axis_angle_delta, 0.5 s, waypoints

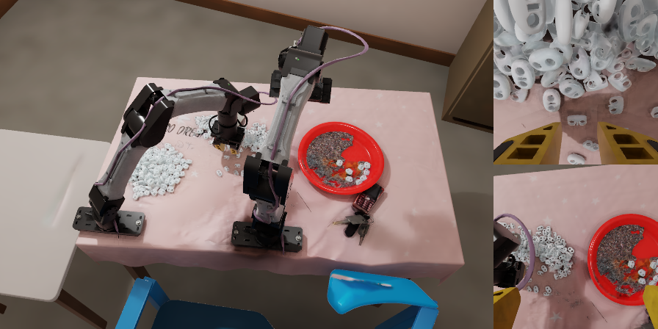R 280 -280 316, 48 -2 -88, -3 -100 0, 94. L 274 -84 30, -9 2 -100, -19 -98 0, 27. Camera -462 -222 1162, 52 6 -85, 10 -99 0

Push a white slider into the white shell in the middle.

left position: -0.2 0.4 -0.1; rotation: 0.87 0.47 0.15 1.1; gripper: 2.6
